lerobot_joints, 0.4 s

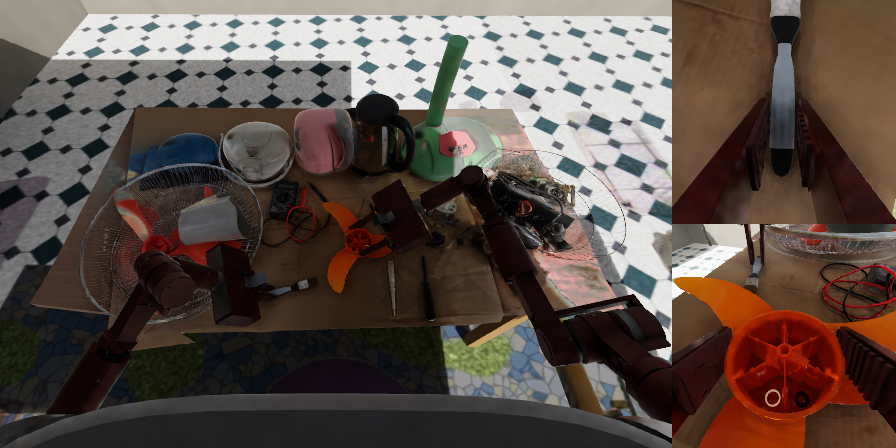R joints 139 -82 -108 -46 77 97 -98, 493 -55 53, -26 82 -51, 96 30 -1, 67. L joints 80 85 -59 -109 -25 86 36, 366 166 16, 15 -47 -87, -95 -32 0, 15. Base. Head 0 58. Camera 103 1 754, 53 0 -85, 0 -100 0
{"right_j1.pos": 138.7, "right_j2.pos": -82.4, "right_j3.pos": -108.3, "right_j4.pos": -46.1, "right_j5.pos": 76.6, "right_j6.pos": 96.6, "right_j7.pos": -97.5, "right_grip.pos": 73, "left_j1.pos": 79.6, "left_j2.pos": 85.2, "left_j3.pos": -59.2, "left_j4.pos": -108.5, "left_j5.pos": -24.9, "left_j6.pos": 86.5, "left_j7.pos": 35.9, "left_grip.pos": 16, "forward.pos": 0.0, "left.pos": 0.0, "turn_left.pos": 0.0, "pan.pos": 0.0, "tilt.pos": 58.0}

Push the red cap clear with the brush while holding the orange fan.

{"right_j1.pos": 138.7, "right_j2.pos": -82.4, "right_j3.pos": -108.3, "right_j4.pos": -46.1, "right_j5.pos": 76.6, "right_j6.pos": 96.6, "right_j7.pos": -97.5, "right_grip.pos": 66, "left_j1.pos": 84.3, "left_j2.pos": 92.6, "left_j3.pos": -54.1, "left_j4.pos": -109.3, "left_j5.pos": -9.1, "left_j6.pos": 84.2, "left_j7.pos": 21.4, "left_grip.pos": 0, "forward.pos": 0.0, "left.pos": 0.0, "turn_left.pos": 0.0, "pan.pos": 0.0, "tilt.pos": 57.9}
